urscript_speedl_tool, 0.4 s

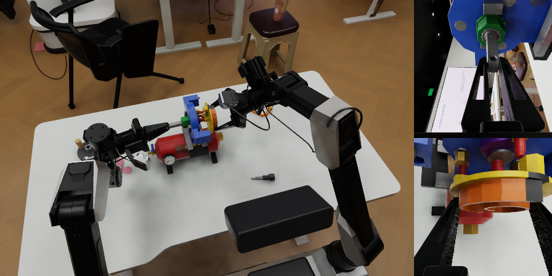R 24 636 514, -79 61 1, -24 -33 91, 65. L -123 634 476, 91 -2 42, 2 100 1, 11. Camera 805, 0 82 57, 100 0 0

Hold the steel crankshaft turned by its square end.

speedl(in_tool([-0.006, 0.008, -0.006, -0.03, -0.03, 0.01]), a=5) # right
rq_move(190) # right
speedl(in_tool([0.000, 0.000, -0.002, 0.00, 0.00, 0.00]), a=5) # left
rq_move(255) # left
